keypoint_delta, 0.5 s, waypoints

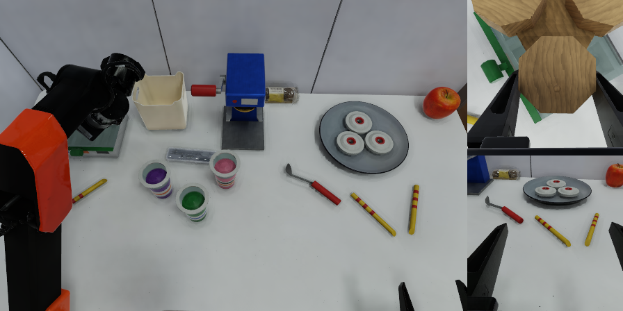R 323 524 55, -3 -3 100, 100 -2 3, 89. L -328 558 416, -56 75 35, 51 -2 86, 59. Camera 656, 0 86 50, 100 0 0

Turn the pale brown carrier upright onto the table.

R501349570504534498490535501 L532433426563501509613531585
